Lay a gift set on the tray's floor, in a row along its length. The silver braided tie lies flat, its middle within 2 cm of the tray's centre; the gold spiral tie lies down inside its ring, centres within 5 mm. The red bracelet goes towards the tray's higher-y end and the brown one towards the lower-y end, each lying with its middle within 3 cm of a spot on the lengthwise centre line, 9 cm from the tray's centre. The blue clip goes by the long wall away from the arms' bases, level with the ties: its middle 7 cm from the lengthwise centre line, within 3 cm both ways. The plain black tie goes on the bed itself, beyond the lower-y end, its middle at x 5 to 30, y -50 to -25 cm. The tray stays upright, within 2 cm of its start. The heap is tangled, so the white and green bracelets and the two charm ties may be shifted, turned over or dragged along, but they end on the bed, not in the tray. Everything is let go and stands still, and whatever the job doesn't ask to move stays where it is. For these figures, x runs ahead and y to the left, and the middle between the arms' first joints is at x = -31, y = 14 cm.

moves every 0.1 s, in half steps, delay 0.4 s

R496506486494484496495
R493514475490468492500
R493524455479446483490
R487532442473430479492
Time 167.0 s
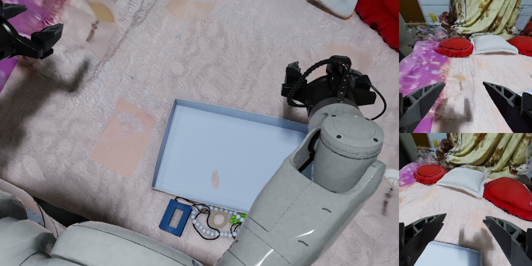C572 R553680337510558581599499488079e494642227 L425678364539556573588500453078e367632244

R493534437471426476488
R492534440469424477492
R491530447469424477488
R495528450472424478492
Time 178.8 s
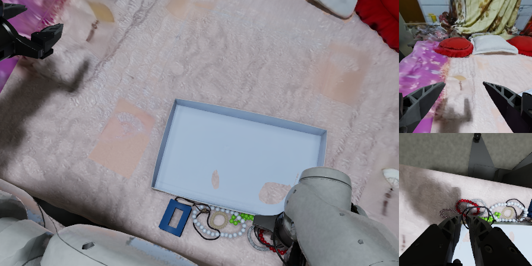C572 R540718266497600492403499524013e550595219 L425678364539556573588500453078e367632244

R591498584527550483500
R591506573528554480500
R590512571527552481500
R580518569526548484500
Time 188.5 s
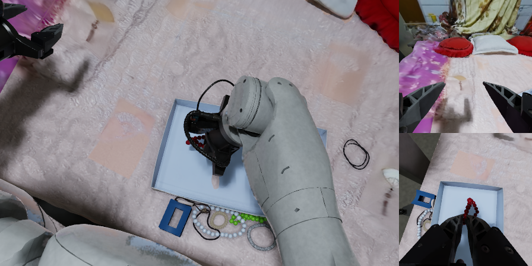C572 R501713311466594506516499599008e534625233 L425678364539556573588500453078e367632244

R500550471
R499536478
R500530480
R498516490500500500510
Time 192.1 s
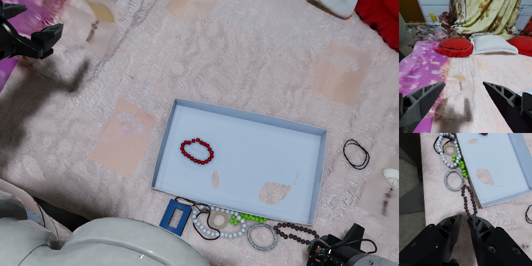C572 R556724260479593531553484584017e541600203 L425678364539556573588500453078e367632244

R487536524
R489528520
R493520514
R495514509
R497514508
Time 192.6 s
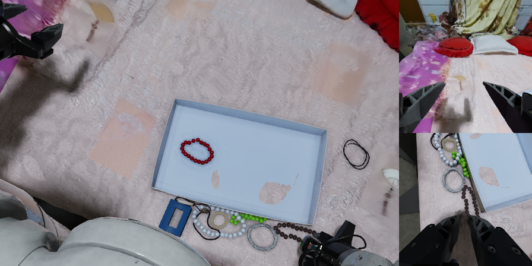C572 R554730262479593531551484584017e539606204 L425678364539556573588500453078e367632244

R498508505501500502489
R499502503501500502489
R501500502500500500495
hold
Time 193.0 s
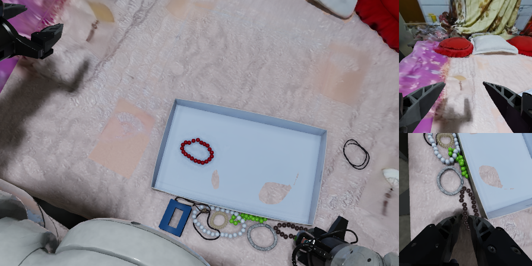C572 R552734264479593531551484584017e537611206 L425678364539556573588500453078e367632244

hold
hold
R500482500
R500466500
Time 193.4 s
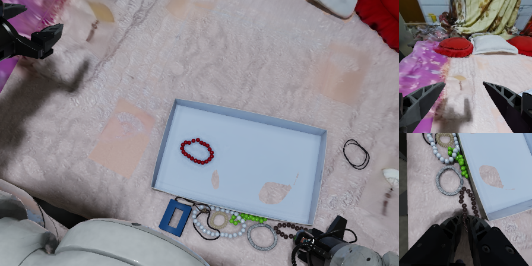C572 R552735265478593531551484584009e536612207 L425678364539556573588500453078e367632244

R502438495
R500422491
R499424489
R499434487
R497452488
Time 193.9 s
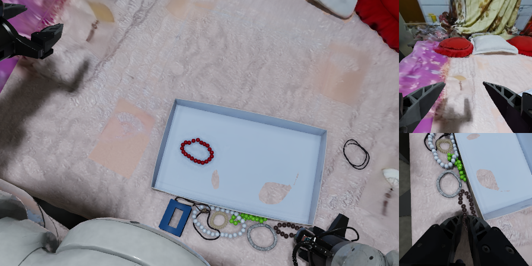C572 R552730265478592532552484584009e538607205 L425678364539556573588500453078e367632244

R498468490
R498486492e504482498
R500496496e498498495
hold
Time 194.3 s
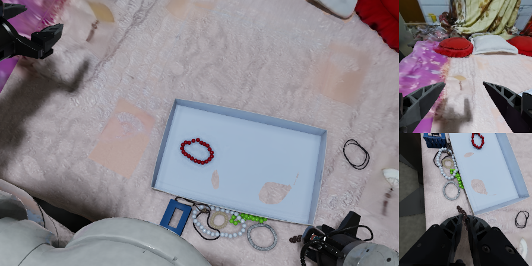C572 R552717265478592532552483583009e544593203 L425678364539556573588500453078e367632244

hold
hold
hold
hold
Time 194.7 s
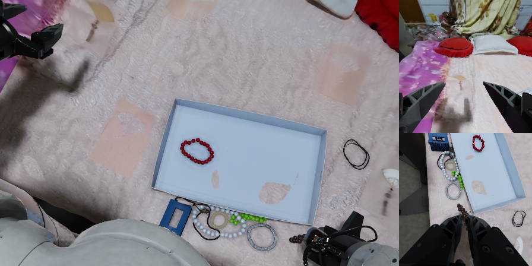C572 R552713264478593531551484584009e546588203 L425678364539556573588500453078e367632244

hold
R497486523
R492470545
R488470589502494499500
R485480617502488499500
R482488643507490501500
R487490649507490501500
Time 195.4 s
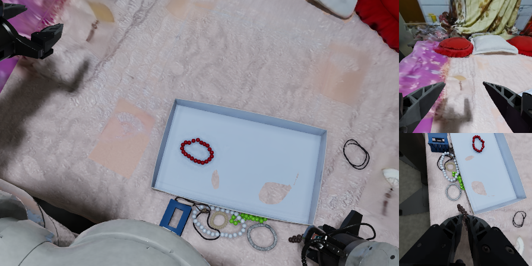C572 R551713264478593530552485584009e546588203 L425678364539556573588500453078e367632244

R488510628506492499500
R492526612506494499500
R491554568
R496570544
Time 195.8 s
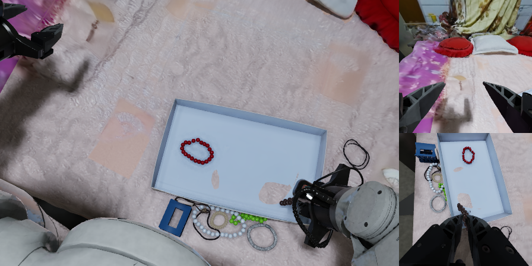C572 R547710285476593527545486588009e544600209 L425678364539556573588500453078e367632244

R498574505
R499566487
R502554475
R500544476
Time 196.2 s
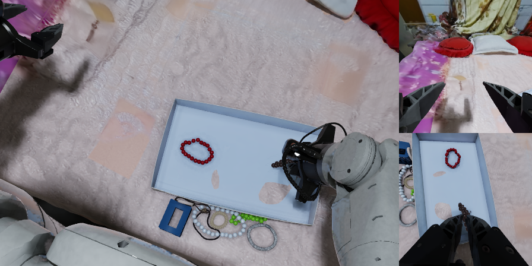C572 R546717303475593529541483590009e539616220 L425678364539556573588500453078e367632244

R502532479
R501526484
R500514491500500500509
R501506497500500500509
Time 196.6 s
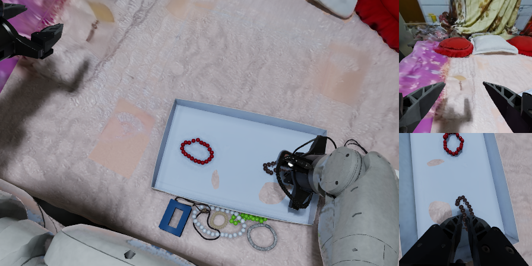C572 R545729301475592529542483589009e536622225 L425678364539556573588500453078e367632244

R502500499500500500507
hold
hold
hold
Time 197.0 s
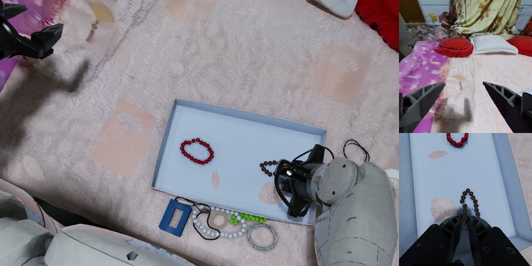C572 R545734299475592529542483589013e534623226 L425678364539556573588500453078e367632244

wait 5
R505480491
R510458482
R510440456
R505434434
R486454403488488497500
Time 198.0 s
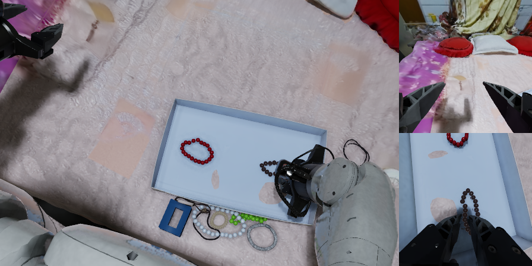C572 R545733298475592529542483589017e535622224 L425678364539556573588500453078e367632244

R465474384476478496500
R452492386472476497500
R454502394474476496500
R460514413484484499500
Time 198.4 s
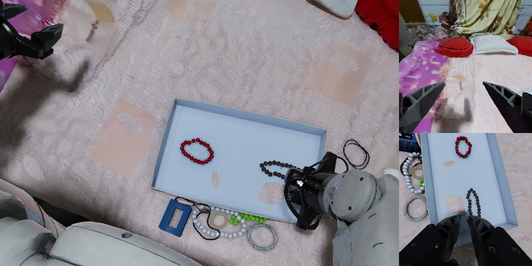C572 R547722289475593528541484590017e540612215 L425678364539556573588500453078e367632244

R464522431494494501500
R478522451
R482518466
R493510485
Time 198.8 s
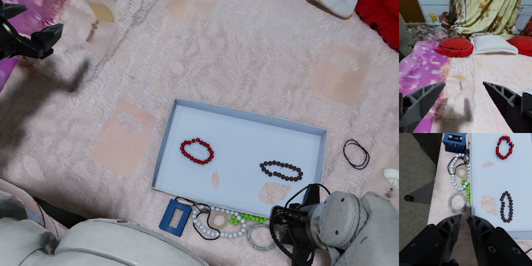C572 R539720269475596509527498596017e544602208 L425678364539556573588500453078e367632244

R497506493
R498502496
R497502499
hold
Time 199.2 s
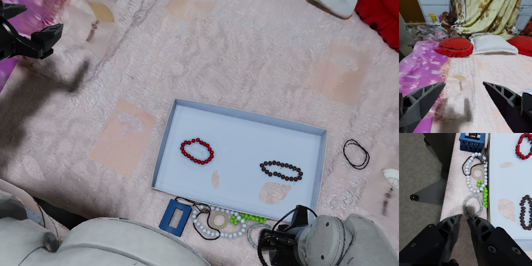C572 R535723261475596507525500597017e543600206 L425678364539556573588500453078e367632244

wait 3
R494518501
R487536501
R482542504500498500500
R484540507
R490530507
R493520503
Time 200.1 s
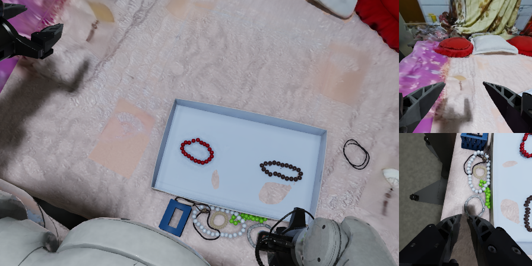C572 R534726260475597507525500597017e542602206 L425678364539556573588500453078e367632244

R497516503
R497516503
R499508503500500500488
R499502503500500500488
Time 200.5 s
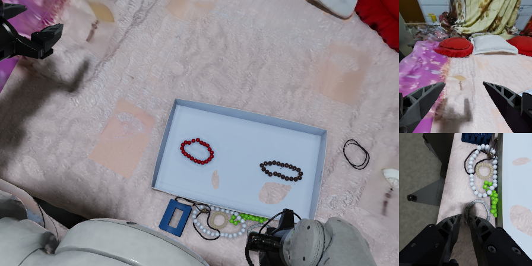C572 R531733260475597506524500597017e538609207 L425678364539556573588500453078e367632244

R501500502500500500494
hold
hold
hold
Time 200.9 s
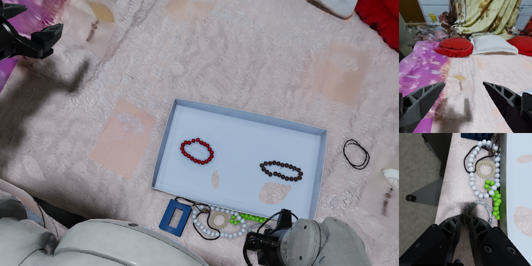C572 R531736261475597506524500597009e537611208 L425678364539556573588500453078e367632244

R500486500
R500472500
R502452499
R503442497
R503444497
R501450497
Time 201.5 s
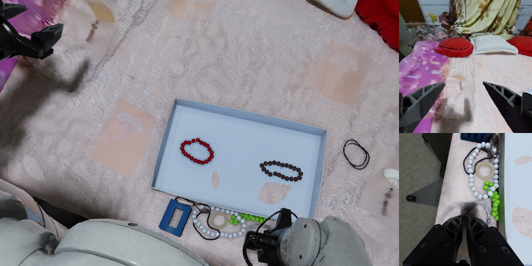C572 R530734261475597506524500597004e538610207 L425678364539556573588500453078e367632244

R501462497
R501474497
R501486497
R500494500
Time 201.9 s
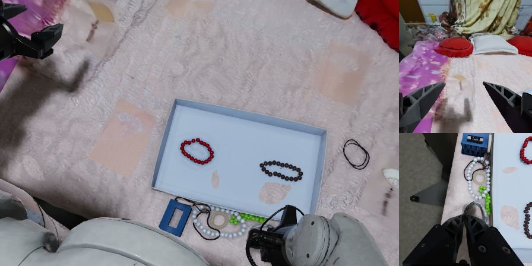C572 R531724261475597506524500597004e542601206 L425678364539556573588500453078e367632244

hold
hold
R494496525
R487494548
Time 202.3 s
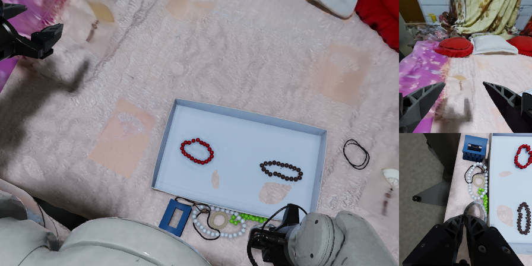C572 R531719261475597506524500597004e545597206 L425678364539556573588500453078e367632244

R475494589503496501500
R468494612503494501500
R465498630504494500500
R468502631504492500500
R469518615505494502500
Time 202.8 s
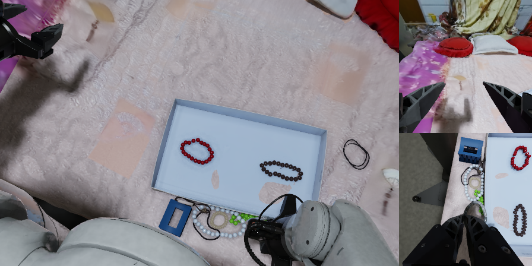C572 R530719264475597505524501597004e544599206 L425678364539556573588500453078e367632244

R475532599
R483548563
R489554543
R494548520
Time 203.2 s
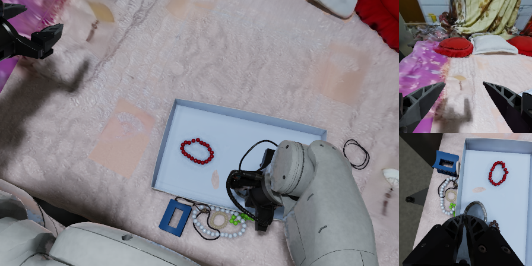C572 R522720288475597504518501598004e538616218 L425678364539556573588500453078e367632244

R495536513
R499526507
R499524503
R500514500500498500511
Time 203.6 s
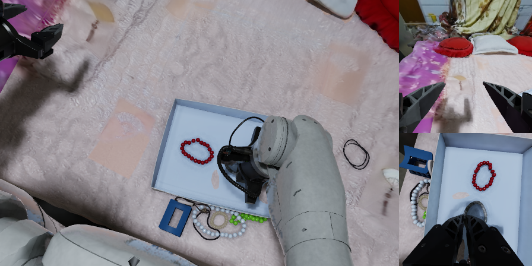C572 R519729299474596505517500598004e532626229 L425678364539556573588500453078e367632244

R500504500500498500511
R501500502500500500508
hold
hold
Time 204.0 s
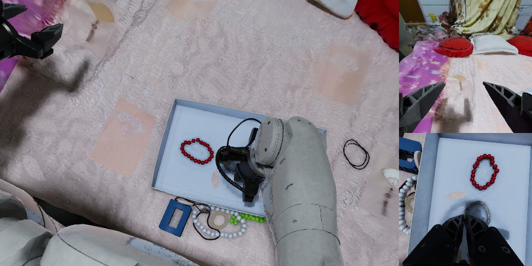C572 R519734301474596505517500598004e530628232 L425678364539556573588500453078e367632244

hold
hold
hold
hold
